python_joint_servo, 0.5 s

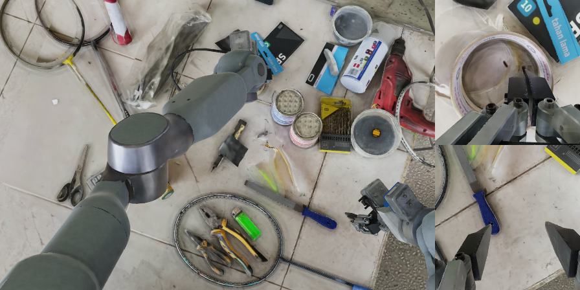R joints -56 51 0 88 -5 -34 -51, 405 -184 122, 18 40 -90, 89 -46 -3, 56. L joints 13 -89 46 -14 -110 23 -24, 645 121 18, 36 -5 -93, 39 -90 20, 2. Camera 110 28 1452, 23 8 -97, 34 -94 0
right.servo_j([-0.970, 0.881, 0.005, 1.540, -0.083, -0.594, -0.882])
right.gripper.move(0.056)
left.servo_j([0.226, -1.546, 0.799, -0.237, -1.926, 0.396, -0.413])
left.gripper.move(0.002)

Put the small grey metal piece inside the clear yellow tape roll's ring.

right.gripper.move(0.057)
left.servo_j([0.227, -1.546, 0.802, -0.231, -1.922, 0.393, -0.412])
left.gripper.move(0.017)
